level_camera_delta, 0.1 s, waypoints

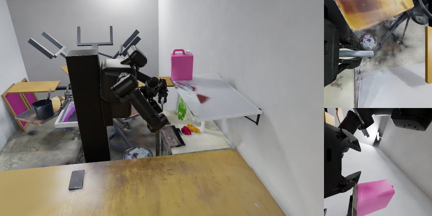R -45 631 1737, 28 -55 78, 91 -11 -40, 79. L 1 994 2017, -6 92 39, 99 1 12, 20. Camera 1060, 0 46 89, 100 0 0

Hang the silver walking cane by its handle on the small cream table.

R500500501500500500501 L502506498500501500480
